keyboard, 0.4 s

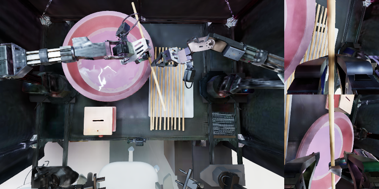R 74 589 182, -74 65 -20, -62 -76 -17, 50. L 40 602 226, 67 72 19, 70 -69 19, 5. Camera 862, 2 100 9, 100 -2 0

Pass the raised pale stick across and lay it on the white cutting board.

R> a9 f8 s2 L> d1 x5
